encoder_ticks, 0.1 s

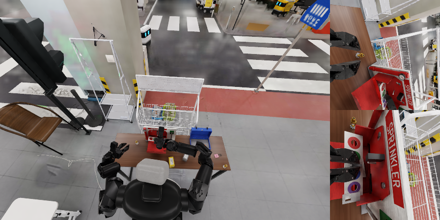R joints -67 -28 85 -107 -126 3 -72, 503 29 197, 54 16 -83, -1 -98 -19, 6. L joints 15 15 20 -152 -24 78 -66, 405 301 246, 76 -31 -57, -38 -93 0, 26. Camera -45 -56 1357, 62 2 -79, 5 -100 1
1288,1728,3020,834,611,2085,1232,6,2223,2219,2279,321,1771,2931,1295,26

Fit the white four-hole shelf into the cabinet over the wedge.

1274,1755,3029,870,601,2102,1213,0,2223,2219,2279,321,1771,2931,1295,26
